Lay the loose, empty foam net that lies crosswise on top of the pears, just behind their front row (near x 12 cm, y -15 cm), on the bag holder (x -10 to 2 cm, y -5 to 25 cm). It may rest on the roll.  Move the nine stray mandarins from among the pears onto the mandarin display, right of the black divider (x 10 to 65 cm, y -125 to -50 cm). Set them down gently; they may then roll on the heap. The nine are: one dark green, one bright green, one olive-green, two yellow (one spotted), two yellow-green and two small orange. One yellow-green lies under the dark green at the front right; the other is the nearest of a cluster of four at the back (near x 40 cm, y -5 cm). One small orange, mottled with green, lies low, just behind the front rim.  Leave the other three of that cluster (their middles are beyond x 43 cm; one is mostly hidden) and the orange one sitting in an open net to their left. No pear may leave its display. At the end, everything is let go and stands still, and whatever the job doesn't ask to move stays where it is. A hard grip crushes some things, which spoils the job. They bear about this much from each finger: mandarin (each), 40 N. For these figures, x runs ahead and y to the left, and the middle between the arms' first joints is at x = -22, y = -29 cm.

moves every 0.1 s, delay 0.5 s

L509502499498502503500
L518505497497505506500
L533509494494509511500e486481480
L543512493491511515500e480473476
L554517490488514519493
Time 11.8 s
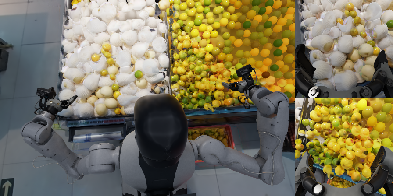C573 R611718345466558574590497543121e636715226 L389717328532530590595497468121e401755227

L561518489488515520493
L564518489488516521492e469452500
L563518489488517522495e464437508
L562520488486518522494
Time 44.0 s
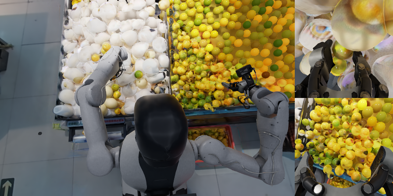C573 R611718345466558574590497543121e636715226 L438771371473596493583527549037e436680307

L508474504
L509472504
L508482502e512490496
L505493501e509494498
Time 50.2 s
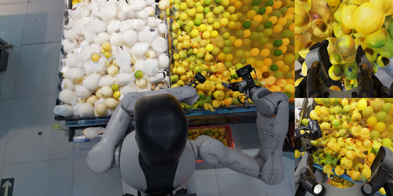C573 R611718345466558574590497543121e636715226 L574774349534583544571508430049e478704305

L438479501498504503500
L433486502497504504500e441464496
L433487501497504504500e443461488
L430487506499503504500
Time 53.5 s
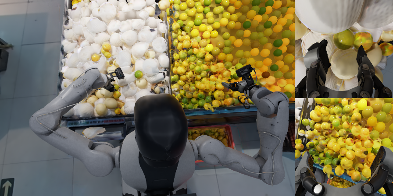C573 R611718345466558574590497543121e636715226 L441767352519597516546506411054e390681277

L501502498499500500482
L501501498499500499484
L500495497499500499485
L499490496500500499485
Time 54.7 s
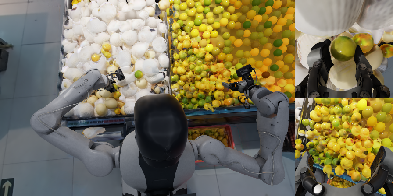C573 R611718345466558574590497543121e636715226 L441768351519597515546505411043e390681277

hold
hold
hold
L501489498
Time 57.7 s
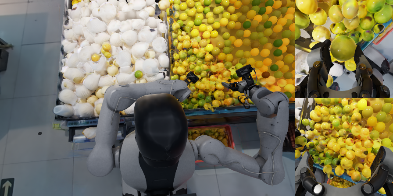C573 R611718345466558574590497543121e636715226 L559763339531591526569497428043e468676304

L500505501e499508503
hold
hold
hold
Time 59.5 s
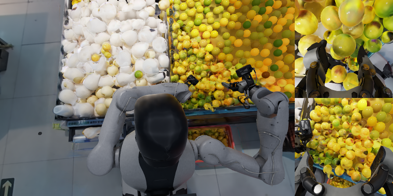C573 R611718345466558574590497543121e636715226 L561775341530592527570498429056e473686305

L439476510502516505500
L432485511502517507500e450473488
L433486509502517506500e451477484
L431489509502517507500
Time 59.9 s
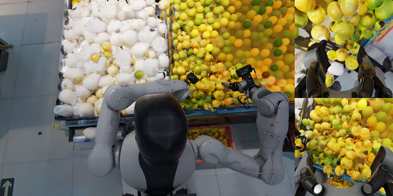C573 R611718345466558574590497543121e636715226 L554759337530592524566499425056e464674304

L430492507502517507500
L431495505502517506500
L431497504501516506500
L431500502501516506500
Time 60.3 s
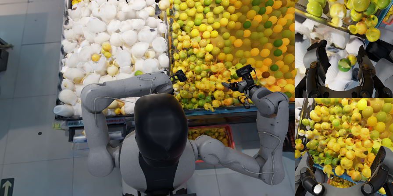C573 R611718345466558574590497543121e636715226 L530749340529594518544504410056e444663299

L431501501501517506500
L432502500501517505500
L433502500501516505500
L433504499501516505500
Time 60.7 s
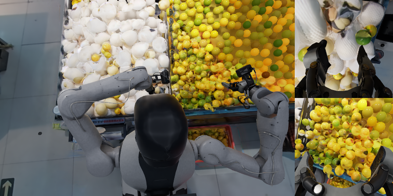C573 R611718345466558574590497543121e636715226 L503745341524596514518509402056e424659292

L434505500501517505500
L442517501500514504500
L451528502500511503500
L458538502500508505500e513478494
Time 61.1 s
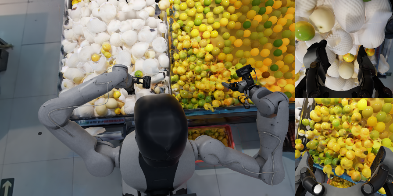C573 R611718345466558574590497543121e636715226 L475745340518598510490512401056e407662283

L469544502499504504500e507497506
L486536500498501503500
L497526500
L499514499
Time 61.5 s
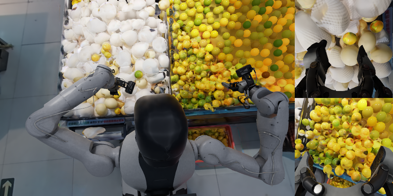C573 R611718345466558574590497543121e636715226 L454749340515598508468513406056e396667275

L499506498e504496502
L499502499e504495500
L498501499
hold
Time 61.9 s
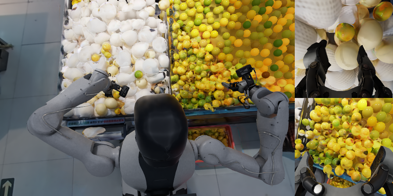C573 R611718345466558574590497543121e636715226 L445763342511599508462511408056e399663275

hold
hold
L500513500
L502524501
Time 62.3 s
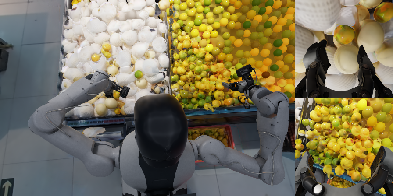C573 R611718345466558574590497543121e636715226 L445765341511599507462511408056e401663277

L503532500
L503533501e512507518
L502522500e512501512
L499510498
L499504499500500500473
L499504499500500500473
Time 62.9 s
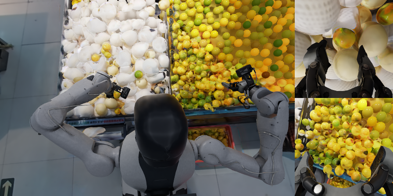C573 R611718345466558574590497543121e636715226 L445771342511599507462511408056e401665280

L500502499500500500482e507494502
L500501499500500500485e509492502
L498495498499500500486
L498489498499500500486
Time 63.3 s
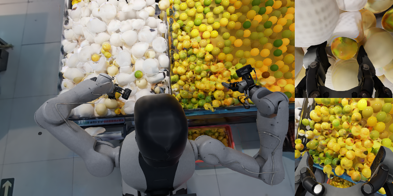C573 R611718345466558574590497543121e636715226 L446778343511599507462511408051e405666284

L498482499
L498478499
L497475498e506480486
L497473497e509478485
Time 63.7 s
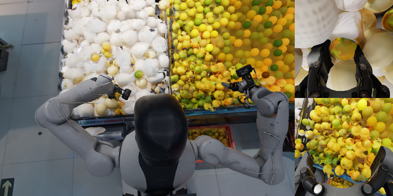C573 R611718345466558574590497543121e636715226 L446778342511599507462511408043e406664284

L497483498
L499494498
hold
hold
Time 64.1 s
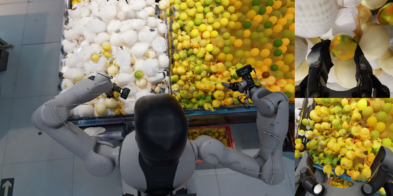C573 R611718345466558574590497543121e636715226 L445771342511599507462511408043e405661281

hold
L500490498
L501481497
L508466496
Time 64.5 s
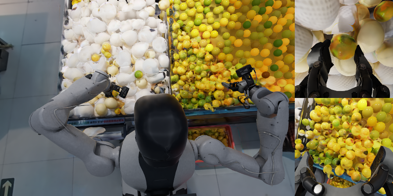C573 R611718345466558574590497543121e636715226 L444765341511599507462511408043e407656277

L514456496501498498490e517473478
L537460499503495497490e534468484
L551470499503493497490
L562484499502493496490
L565492502502492496490
L566498501502492496490
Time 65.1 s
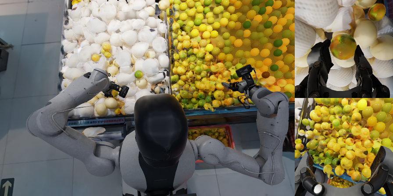C573 R611718345466558574590497543121e636715226 L446756339512599506463510408043e410652274

L566498501503492496490
L566498501502492496490
L567498502502492496490e535503510
L568500503502492495490e531508513
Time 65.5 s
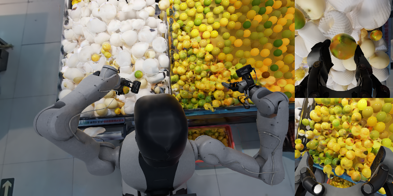C573 R611718345466558574590497543121e636715226 L467746339518598510475514404043e426642271

L570502500501492494490
L569504502502492495490
L568505503502492495490
L568508504502492495490e530523521
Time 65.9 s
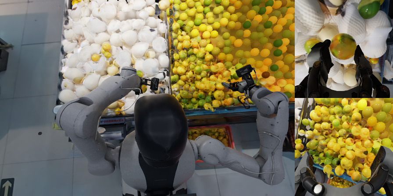C573 R611718345466558574590497543121e636715226 L494745341522596515489518402043e445640274

L568510505502492495490e527529526
L566518503500493494490
L561525505500494495490
L543535507500496497490e524543525
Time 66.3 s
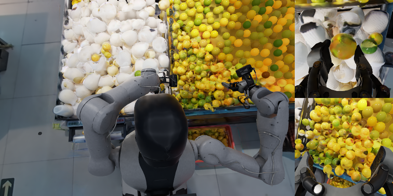C573 R611718345466558574590497543121e636715226 L521746343527594521504521402043e459644280

L530542508500498498490e514545528
L517540505
L511534503
L506525506e500527514
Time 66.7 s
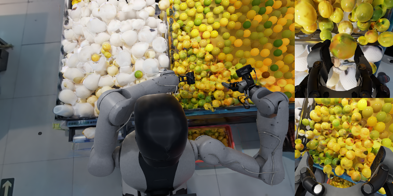C573 R611718345466558574590497543121e636715226 L546751347530591527517523404043e471655288

L504520505e496526515
L505510500
L503503499
L502499501
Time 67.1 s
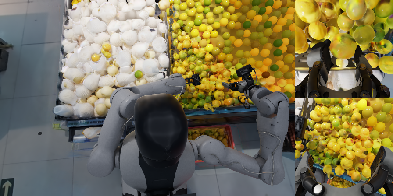C573 R611718345466558574590497543121e636715226 L557766350531591528520522405043e477670296

L502499501
L501499501
hold
hold
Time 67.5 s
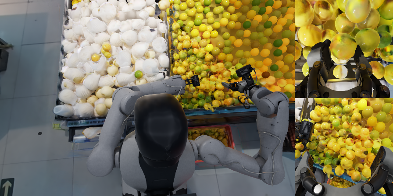C573 R611718345466558574590497543121e636715226 L558773352531591528520522405043e477677300

L501499500500500500514
L501499500500500500514
L500499500500500500511
Le495504504
Le495504504
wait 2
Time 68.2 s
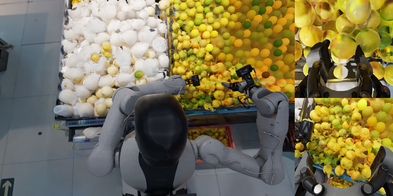C573 R611718345466558574590497543121e636715226 L558772352531591528520523405050e477677300

hold
L496491498
L493482495
L492463493
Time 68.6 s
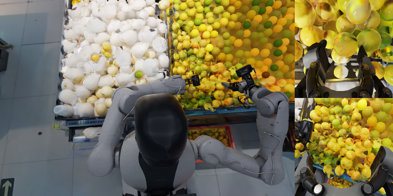C573 R611718345466558574590497543121e636715226 L558772352531591528520522405056e476678301

L491451492e474478500
L477451493499489498500e462476502
L463458491497478495500
L453473491496474495500
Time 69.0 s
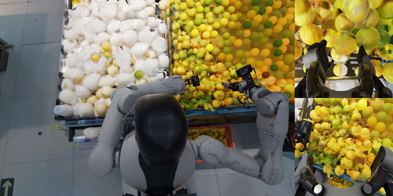C573 R611718345466558574590497543121e636715226 L557770351531591528520522405056e474676301

L452484493495472495500
L452491492494471495500
L453492492495472495500
L454494490495472495500
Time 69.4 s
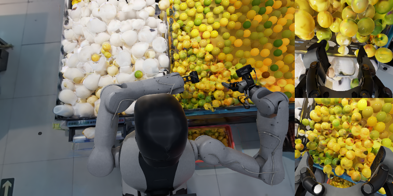C573 R611718345466558574590497543121e636715226 L549754348529591530532521408056e464667300

L454496488495472495500e467492491
L455498486495472495500e468493490
L452499488496471496500
L453501485495472496500
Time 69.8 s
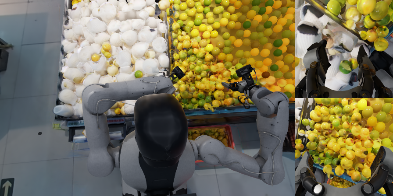C573 R611718345466558574590497543121e636715226 L529748344521591535569511428056e447660298

L456502482494472495500
L453502485496471496500e484474469
L451503486496471497500e482479471
L451504484496471497500
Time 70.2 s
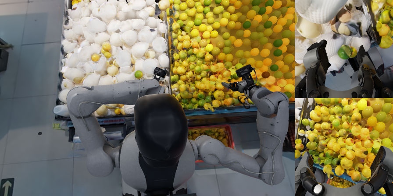C573 R611718345466558574590497543121e636715226 L509747338512592537593502464056e434657294

L452504483496471496500
L453504482495471496500e490478463
L453504483495471496500e497476459
L450503486496470497500
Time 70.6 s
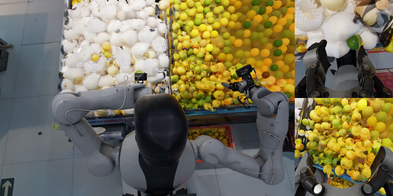C573 R611718345466558574590497543121e636715226 L492748330504594532600493506056e424653286

L451504484496470496500
L456506484496471496500e493490469
L460509484497472496500e499490472
L465515487499472496500
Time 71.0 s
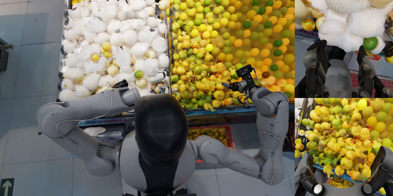C573 R611718345466558574590497543121e636715226 L474750321498597525587489548056e418646273

L472521489500473496500
L481529491501475497500
L487535494502477497500
L494539494502480498500
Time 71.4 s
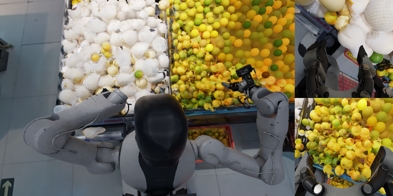C573 R611718345466558574590497543121e636715226 L456753313495598518558488580056e416642261

L500540496503482498500
L503533495501487499500
L504525495500491499500e486524528
L504513499501496499500e484518515
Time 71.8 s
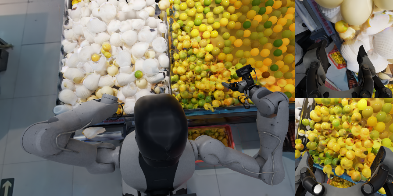C573 R611718345466558574590497543121e636715226 L447762311494598520522482596056e416641260

L505505498
L503500500
L503500500
L503500500
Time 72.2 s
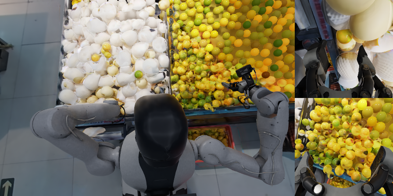C573 R611718345466558574590497543121e636715226 L446775310490597523498477597056e418646272

L503500500
hold
hold
hold
L500507501501501501500
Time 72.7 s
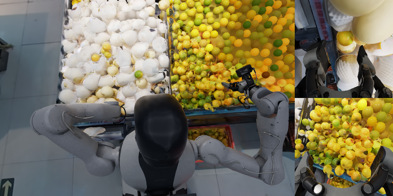C573 R611718345466558574590497543121e636715226 L447777310490597523495477597056e414650275

L499514503503501502500
L498523503506500503500e493526526
L498528503508500504500e492535532
L502524501507500502500
L502517502506501503500
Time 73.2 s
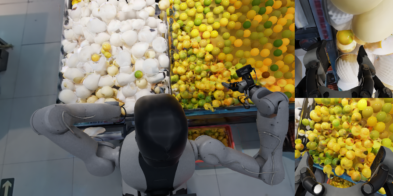C573 R611718345466558574590497543121e636715226 L447778310490597523496476597056e414651276

L501509502504501502500
L501505502e491513504
L499502503501500500467e485512500
L500501503500499499467
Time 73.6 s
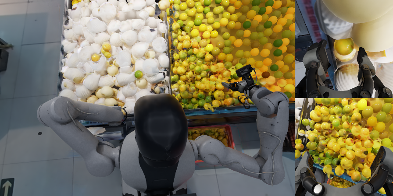C573 R611718345466558574590497543121e636715226 L446787312485593533497467594056e413659285

L499501500500499500477
L500500502500500500481
L500495500497500499481
L501490499494500497481e478498482
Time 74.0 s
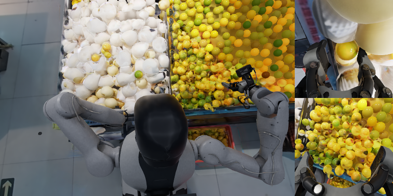C573 R611718345466558574590497543121e636715226 L446790312484591537499462593051e414664290

L502482498493499497490e472497475
L502479496493499497486
L503475498495500496487
L502472499496500497487
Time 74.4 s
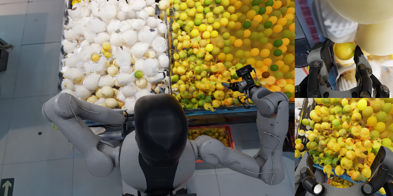C573 R611718345466558574590497543121e636715226 L446790312484592536499464593041e411665289

L501482501e486500483
L500493504e491505494
hold
hold
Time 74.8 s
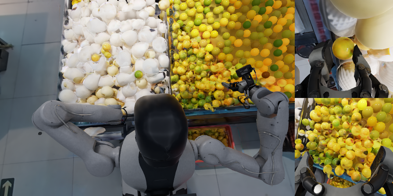C573 R611718345466558574590497543121e636715226 L447783310489596526498474597036e403664281

hold
L498491500498504500490
L498482499497508501490
L497467502497513501490
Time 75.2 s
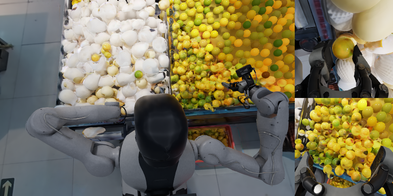C573 R611718345466558574590497543121e636715226 L447778310491597523497476597036e399662274

L497457501495519502490e486492465
L509452508497523502490e497488475
L521452513498526502490
L539464520502526502490
L553476526506525501490
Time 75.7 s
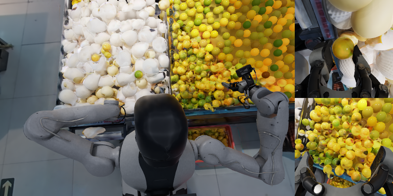C573 R611718345466558574590497543121e636715226 L447773309492598519507481598036e398661270

L560487523506525502490e551476528
L562491523506523502490e556478527
L561493525507522503490
L562494524506522502490
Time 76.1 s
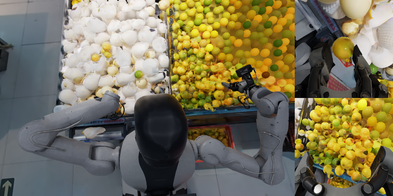C573 R611718345466558574590497543121e636715226 L452755311495599516541488590036e399655263

L563494522506522501490
L564494522506522501490e548499518
L565496520506522501490e552498513
L563496522507522502490
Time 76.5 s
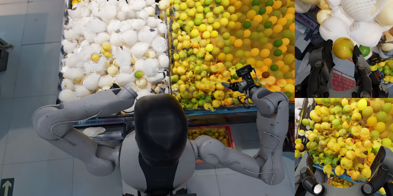C573 R611718345466558574590497543121e636715226 L475749322499597526569482570036e417648274

L565498519506522501490
L566500516505522501490e550507507
L566502514505522501490e556503498
L562501517508521502490
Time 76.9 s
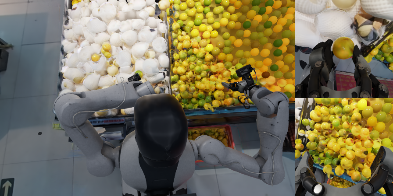C573 R611718345466558574590497543121e636715226 L500747333507594533588479542036e433649285

L563503515508521502490
L565506511506521502490
L562513511505519501490
L557519515506518501490
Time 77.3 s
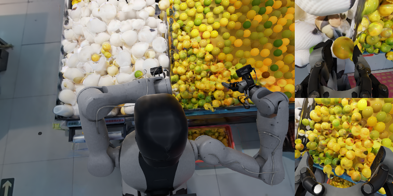C573 R611718345466558574590497543121e636715226 L526746342517591537597478509036e452653291

L540532514504511502490
L526541514502505501490e508564530
L516541507498502499490
L511536501496500498490
